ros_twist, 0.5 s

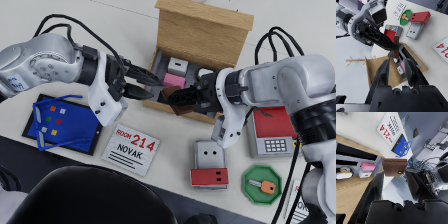R 288 7 165, -11 73 -68, -59 50 64, 41. L 275 56 180, 22 -81 -54, -52 37 -77, 27. Camera 96 -36 669, 29 10 -95, 33 -94 0

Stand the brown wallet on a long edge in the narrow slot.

right_twist: {linear: {x: 0.000, y: 0.000, z: 0.000}, angular: {x: 0.00, y: 0.00, z: 0.00}}
right_gripper: {position: 0.000}
left_twist: {linear: {x: 0.009, y: -0.025, z: -0.017}, angular: {x: -0.02, y: 0.02, z: 0.01}}
left_gripper: {position: 0.028}
